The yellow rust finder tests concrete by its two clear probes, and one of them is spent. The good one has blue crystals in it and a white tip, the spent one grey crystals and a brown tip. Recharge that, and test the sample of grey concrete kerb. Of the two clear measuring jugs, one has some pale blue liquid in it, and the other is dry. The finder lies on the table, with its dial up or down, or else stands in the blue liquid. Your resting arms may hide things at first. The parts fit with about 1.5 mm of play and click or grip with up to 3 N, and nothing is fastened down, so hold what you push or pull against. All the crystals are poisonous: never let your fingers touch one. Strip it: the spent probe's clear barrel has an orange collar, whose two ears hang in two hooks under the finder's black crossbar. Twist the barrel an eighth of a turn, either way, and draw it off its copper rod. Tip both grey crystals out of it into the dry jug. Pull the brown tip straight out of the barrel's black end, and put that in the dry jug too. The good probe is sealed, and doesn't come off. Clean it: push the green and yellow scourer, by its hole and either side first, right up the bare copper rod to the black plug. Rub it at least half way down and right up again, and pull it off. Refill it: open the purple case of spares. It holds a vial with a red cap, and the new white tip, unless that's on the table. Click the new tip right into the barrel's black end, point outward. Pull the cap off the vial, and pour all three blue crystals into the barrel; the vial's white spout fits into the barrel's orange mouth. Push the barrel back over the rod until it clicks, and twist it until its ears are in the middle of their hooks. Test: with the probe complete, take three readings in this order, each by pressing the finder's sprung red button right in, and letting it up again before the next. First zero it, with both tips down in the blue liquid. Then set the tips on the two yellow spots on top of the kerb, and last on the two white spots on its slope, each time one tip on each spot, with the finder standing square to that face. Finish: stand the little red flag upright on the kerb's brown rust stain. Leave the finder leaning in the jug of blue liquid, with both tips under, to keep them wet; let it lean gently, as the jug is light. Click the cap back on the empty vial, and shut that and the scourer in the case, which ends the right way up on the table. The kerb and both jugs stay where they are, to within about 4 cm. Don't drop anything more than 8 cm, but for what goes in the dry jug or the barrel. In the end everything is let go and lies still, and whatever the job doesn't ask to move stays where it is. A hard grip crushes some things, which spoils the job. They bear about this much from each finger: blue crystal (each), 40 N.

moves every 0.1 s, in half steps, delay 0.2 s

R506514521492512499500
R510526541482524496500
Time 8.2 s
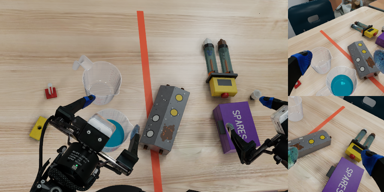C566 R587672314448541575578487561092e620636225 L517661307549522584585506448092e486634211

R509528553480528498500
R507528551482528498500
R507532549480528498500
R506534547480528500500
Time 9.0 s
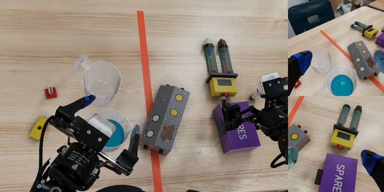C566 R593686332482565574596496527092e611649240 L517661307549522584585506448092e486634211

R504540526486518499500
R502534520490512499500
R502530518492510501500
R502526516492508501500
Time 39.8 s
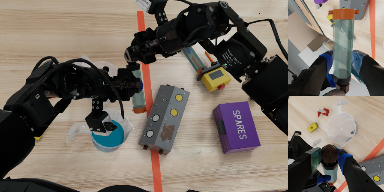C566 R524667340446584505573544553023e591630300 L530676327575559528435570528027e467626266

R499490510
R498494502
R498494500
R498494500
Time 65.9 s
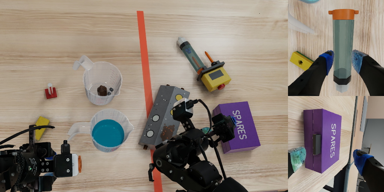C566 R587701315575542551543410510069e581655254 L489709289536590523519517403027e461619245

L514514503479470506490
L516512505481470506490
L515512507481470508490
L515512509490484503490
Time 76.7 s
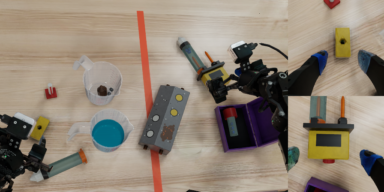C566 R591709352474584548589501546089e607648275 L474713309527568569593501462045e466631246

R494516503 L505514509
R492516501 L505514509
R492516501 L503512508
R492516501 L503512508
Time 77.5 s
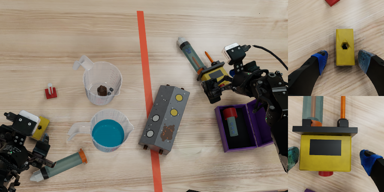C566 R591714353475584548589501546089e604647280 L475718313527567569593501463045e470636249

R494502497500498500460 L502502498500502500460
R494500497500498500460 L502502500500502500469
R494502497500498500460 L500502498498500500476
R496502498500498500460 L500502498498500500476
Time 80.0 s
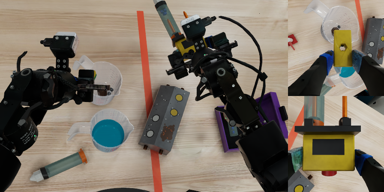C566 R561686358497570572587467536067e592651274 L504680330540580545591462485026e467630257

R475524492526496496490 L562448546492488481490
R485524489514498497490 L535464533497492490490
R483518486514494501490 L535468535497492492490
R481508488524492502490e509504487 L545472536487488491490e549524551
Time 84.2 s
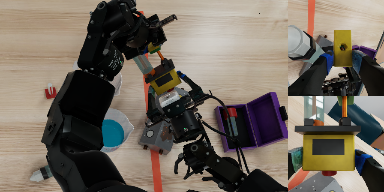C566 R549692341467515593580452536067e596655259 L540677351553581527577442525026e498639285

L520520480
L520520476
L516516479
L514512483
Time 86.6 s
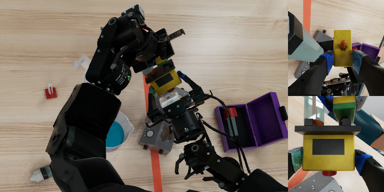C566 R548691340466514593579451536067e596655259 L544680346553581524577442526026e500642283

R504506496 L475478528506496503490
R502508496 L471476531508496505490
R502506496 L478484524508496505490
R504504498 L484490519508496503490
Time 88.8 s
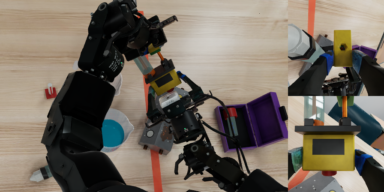C566 R549692340467515593580452536067e596655259 L540677351552581527577442524026e498640285

L518518482
R498496502 L520518480
R498494502 L518514482494502499490
R498494502 L518514482494504499490
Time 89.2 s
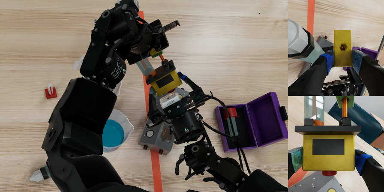C566 R549693340467515593580451536067e596655259 L541678350552581529577442524026e498641283

R498496502 L516512483
L518516482
L520516482
L518514484
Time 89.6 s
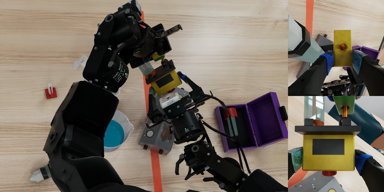C566 R549692340467515593580452536067e596655259 L543680348552581528578442524026e499642283

L513510487
L509508489
L509506491
L509506491
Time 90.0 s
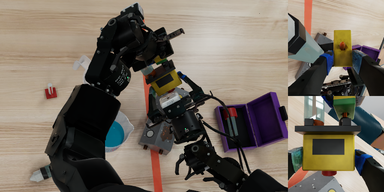C566 R549692340467515593580452536067e596655259 L544681348552581528578442524026e500643282

L507504493
L505504494
L502502496
L502502496
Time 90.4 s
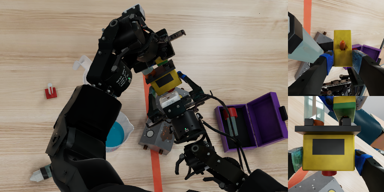C566 R549692340467515593580452536067e596655259 L544681347552581527578442524026e500643282

hold
L487488509
L474476522
L463466531
R504504500 L456458540
R508510497 L447456549506494503490
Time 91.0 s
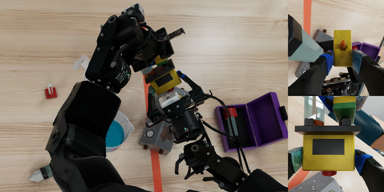C566 R548691341466513593580452536067e596655259 L543679347554581522577442525026e499640284

R507512495 L447456551506494503490
R504510496 L460468538508494503490
R504506498 L474482524506494503490
L487492511
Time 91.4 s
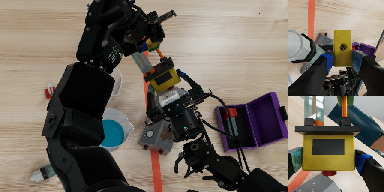C566 R548691341466514593580452536067e596655259 L537673353553581523577442525026e498636288

L487494509
L489496509
L487496509
L489496509
L493496507
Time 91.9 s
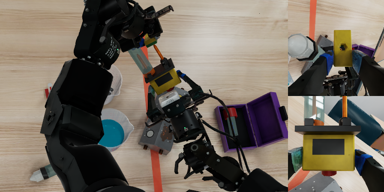C566 R548692341466514593580452536067e596655259 L536673353553581523577442525026e498635289

L495496506
L498498502
hold
hold
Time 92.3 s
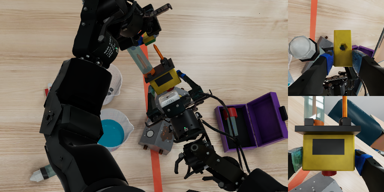C566 R548691341466514593580452536067e596655259 L535672354553581524577442526026e497635289

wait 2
R509516509485502493490 L499490488510512497490
R520530518471506485490 L498480474520524496490
R542522520465508485490 L510488457524530496490
R552502521467508491490 L523500444522532496490
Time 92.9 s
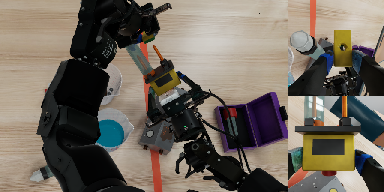C566 R551697341470528591578453540067e598655259 L535669354555579528578440515026e495636286

R565488512472512497490 L534510441520532496490
R571480509476516502490 L533514443518528496490
R560480504480512504490 L531514451512522497490
R559482493482512504490 L531518453510520499490
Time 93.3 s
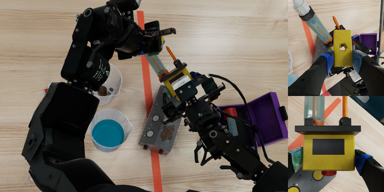C566 R563697343478549585580459544067e606653260 L540670344563573527577438488026e491641279

R565478490483514506490 L535520453512520499490
R573476489485516507490 L537524445512522499490
R549482495492510503490 L526520458508516499490
R547482492491512505490 L526520460508516499490e509518473
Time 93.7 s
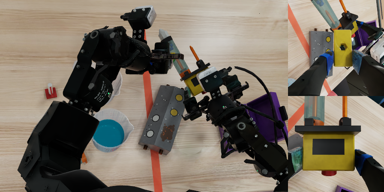C566 R576694341483559579586469541067e613650257 L546672335567570526574438473026e490645273

R558480485487516509490 L532524455510518501490e511520471
R574474483487518507490 L541526446510522499490
R551478491494512503490e516490479 L534516461508516497490
R547480488493512505490e512490477 L534520459508516499490
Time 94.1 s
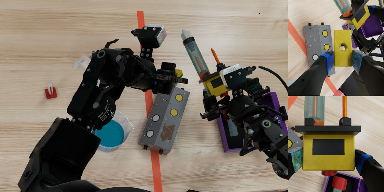C566 R588690338489565575591477534067e619647252 L550677328569568523570442459026e491648267

R556480481491516509490 L538524455512520499490
R570474480491520507490 L545528444510524499490
R551480489494514503490 L532522457506516499490
R548482484496514504490 L534520461508516499490
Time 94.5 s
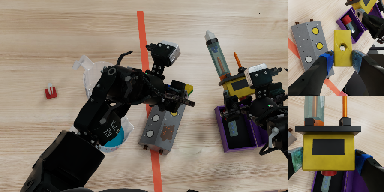C566 R599686334492569572595484525067e624643248 L556681320572567520565446446026e491650264

R558480477493518507490 L536524457510520499490
R575478475491522505490 L543528446510524499490
R551480487496516504490 L532520459506516499490
R548484482496516504490 L532520461506516499490
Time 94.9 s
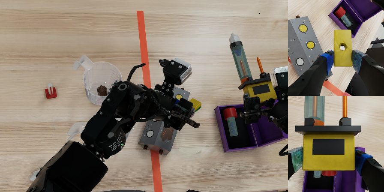C566 R608683330497572569598490516067e627639244 L561685315573566518559452436026e492651261

R557484473493520507490 L536524461512520499490
R573482471491524505490 L541532450512524499490
R550486483496516502490 L530524461506516501490
R546490478496516502490 L528524462506516501490
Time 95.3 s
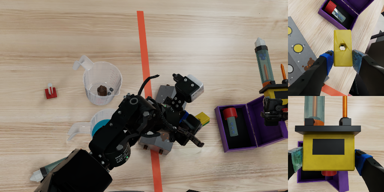C566 R619681325502575566600495503067e629636239 L566689309575564515551458425026e493652259

R555494467493522505490 L532528463512520501490
R568492464493526505490 L535536451512522501490
R566500460493528505490 L535536453512524501490
R562510456493530505490 L535536453512524501490
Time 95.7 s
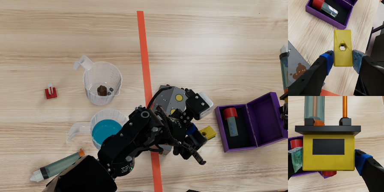C566 R630679320509577563599497489067e629633234 L571695303575565512543466416026e494653258

R556516455491528505490 L530532461512522501490
R546528454493526505490 L528530462512522501490
R539540453494526503490 L525530466514522501490
R535550447494526503490 L525530466514522501490
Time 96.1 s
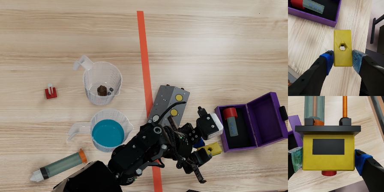C566 R640682312517580558596500472067e627632229 L576701297576565508530477407026e496654258

R523530468496516502490 L516520475506514501490
R507540472496510502490 L514518479506512501490
R498554474498510502490 L514520483514516501490
R493570465496514504490 L516526477514520501490e508498519
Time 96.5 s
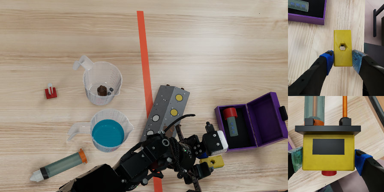C566 R645689305523581553591501460067e623634225 L578706292576565505520484403026e498654259

R496548476496510502490 L514518483508516501490e506498517
R491540485498506500490 L509518487510514503490
R489542491 L511516491512514501490
R485546489500504502490 L509516487510514501490
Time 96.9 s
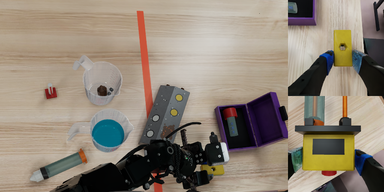C566 R644700299526583549588500453067e619637224 L580710290575566502509493401026e499654260

R485540487 L507512491510510501490
R491528493500504500490 L507510493508508501490
R492522497 L509508493504508500490
R496518500 L506510497
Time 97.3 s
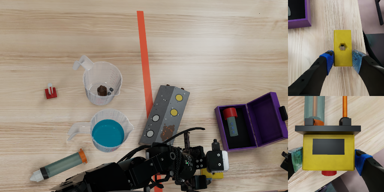C566 R641709296527583548587501451067e616640225 L580714288575566501501500400026e500654262

R498518502 L506512499
R500516504 L504514496e515506491
R497514506 L504514496e515506489
R500514504 L506512499
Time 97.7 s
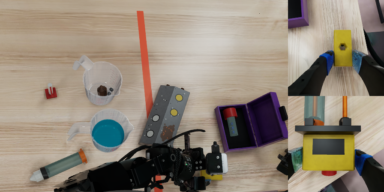C566 R641712296527583548587501450067e615641226 L580716289574567501499502400026e502654262

R500514504 L505516492
R498508504 L507508493
R498502504 L507502495
R497500506 L507498495
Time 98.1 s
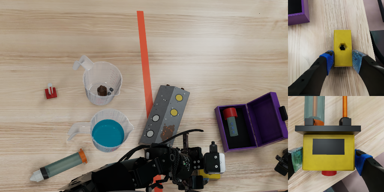C566 R641714295527583548587500450067e614642227 L580718289574567501500502400026e503654262

R497500506 L507500495
R497500506 L507500495
R498500504 L507498495
L505498494
L502500496
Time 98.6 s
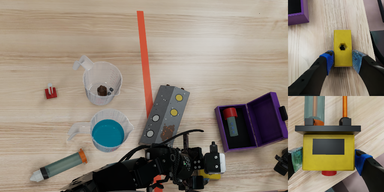C566 R641714296527583548587501450067e614642227 L581718289575567501500501400026e504654262

L502500496
hold
hold
hold
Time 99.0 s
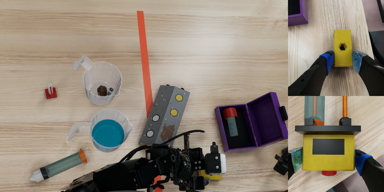C566 R641714296527583548587501450067e614642227 L581718288575566501500501400026e504654262

hold
R500500500500500500524 L500500500500500500520
R500500500500500500524 L500500500500500500520
R500500500500500500520 L500500500502500500516
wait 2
